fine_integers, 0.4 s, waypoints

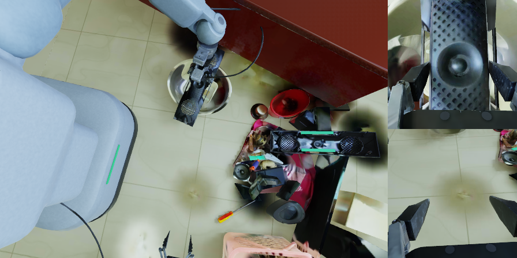R 362 -199 193, -3 80 -60, 100 5 2, 83. L 291 440 146, -5 -29 -96, -98 19 0, 73. Camera 357 65 1002, -5 19 -98, 97 23 0
36165,-19904,19298,-16071,-17151,-8285,8266,29054,44030,14561,18487,-22301,2804,7340

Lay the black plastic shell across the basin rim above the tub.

36173,-19894,19291,-16062,-17141,-8323,8158,29112,44522,13572,18373,-22464,2841,6696
